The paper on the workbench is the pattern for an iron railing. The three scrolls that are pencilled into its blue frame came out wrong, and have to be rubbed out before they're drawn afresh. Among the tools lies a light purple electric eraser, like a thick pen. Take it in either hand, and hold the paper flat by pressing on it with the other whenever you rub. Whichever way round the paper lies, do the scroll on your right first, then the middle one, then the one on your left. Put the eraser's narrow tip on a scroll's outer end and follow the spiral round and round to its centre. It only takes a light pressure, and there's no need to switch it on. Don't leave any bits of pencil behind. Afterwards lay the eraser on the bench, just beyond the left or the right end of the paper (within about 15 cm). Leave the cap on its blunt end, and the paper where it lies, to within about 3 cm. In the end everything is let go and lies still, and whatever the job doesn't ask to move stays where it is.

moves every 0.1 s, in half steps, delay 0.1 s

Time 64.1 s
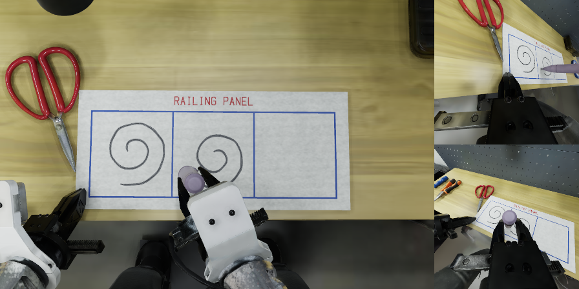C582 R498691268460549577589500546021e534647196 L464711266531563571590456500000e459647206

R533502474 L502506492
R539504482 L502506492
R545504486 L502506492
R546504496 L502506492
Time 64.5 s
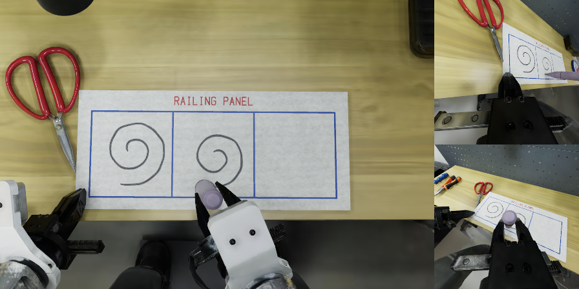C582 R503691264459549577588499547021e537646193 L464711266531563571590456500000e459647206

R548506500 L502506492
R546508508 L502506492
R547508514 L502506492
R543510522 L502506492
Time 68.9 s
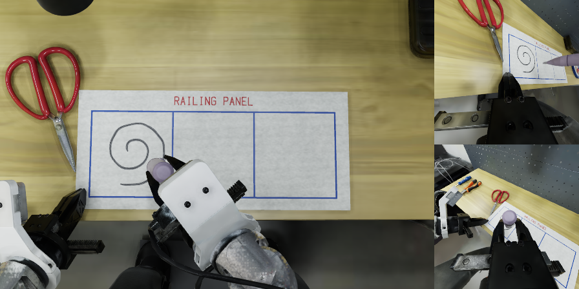C582 R487683269441549564574500567021e536648202 L464711266531563571590456500000e459647206

R471512485500486500490 L502506492
R477516489500488500490 L502508492
R482516491500490500490 L502506492
R484516493498492500490 L500506492
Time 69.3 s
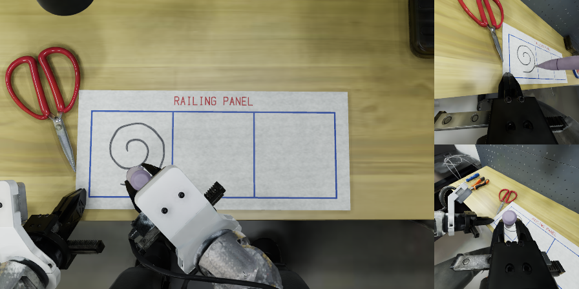C582 R482685268437550559568500573021e535649205 L464711266531563571590456500000e459647206

R486512493498492500490 L502506492
R486512493500492502490 L502506492
R488512493500492502490 L500506492
R488510495500494502490 L502506492
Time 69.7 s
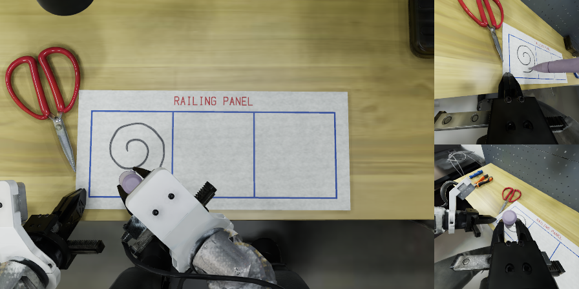C582 R480688267434550556564499577021e535649206 L464711266531563571590456500000e459647206

R492506496 L502506492
R496504496 L502506492
L502506492
L502506492
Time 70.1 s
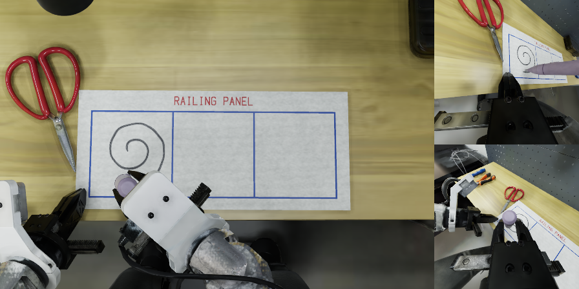C582 R479689266432550554562499578021e535649207 L464711266531563571590456500000e459647206

L502506492
L502506492
L500506492
L502506492
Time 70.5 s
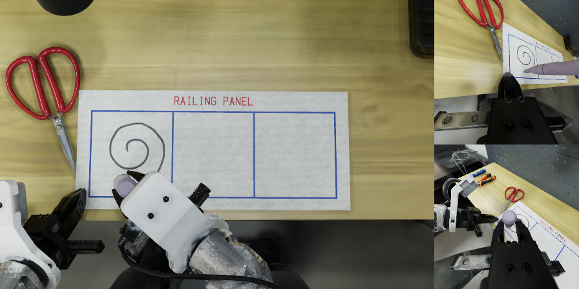C582 R478689266432550554562500578021e535649207 L464711266531563571590456500000e459647206

L502506492
L500506492
R500510498 L500506492
R500520498 L502508492
R512516497 L502506492
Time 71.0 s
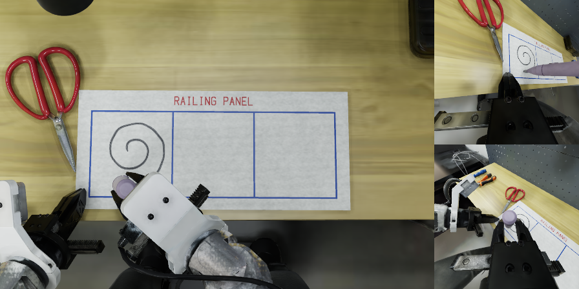C582 R478690265432550554562500578021e535649207 L464711266531563571590456500000e459647206

R526506499500504500490 L500506492
R536500500500506498490 L502506492
R540502502498510498490 L502506492
R538504508498512498490 L502506492
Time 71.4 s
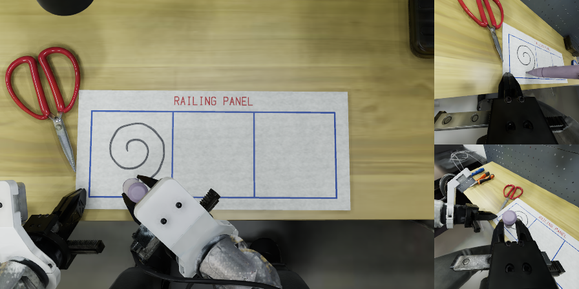C582 R482691265433549556564500577021e536649206 L464711266531563571590456500000e459647206

R539504514500512498490 L502506492
R537504522500514498490 L502506492
R535504524500514498490 L502506492
R529506529500516498490 L500506492
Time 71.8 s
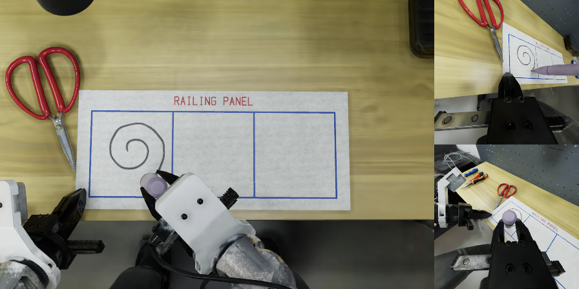C582 R487691267436549559569501573021e538649205 L464711266531563571590456500000e459647206

R526506533500514498490 L502506492
R520506537498512498490 L502506492
R518506537498512498490 L502508492
R512506537498512496490 L502506492
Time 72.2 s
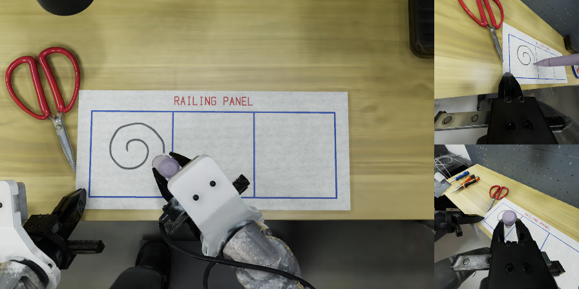C582 R490691273441549564574501567021e537649207 L464711266531563571590456500000e459647206

R506506536498512498490 L499508490
R498508532498510496490 L502506492
R492506532498508498490 L502506492
R485506529498506498490 L500506492
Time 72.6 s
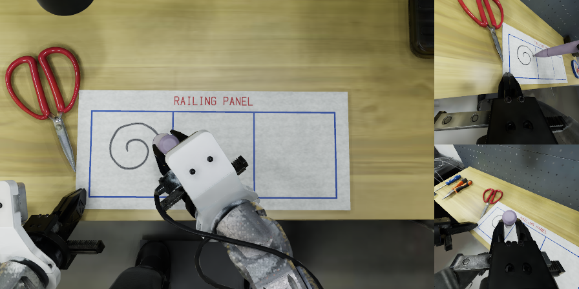C582 R489691279445549568578501563021e534649212 L464711266531563571590456500000e459647206

R483506527498506498490 L502506492
R477504521 L502506492
R475504519 L502506492
R473502511500498496490 L500508492
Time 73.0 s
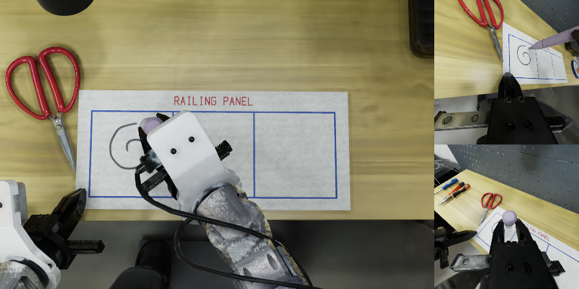C582 R485691283447549569579501561021e531648217 L464711266531563571590456500000e459647206

R470504504500494496490 L502506492
R468502498500492498490 L502506492
R464500492500490498490 L502506492
R469500486500488498490 L502506492
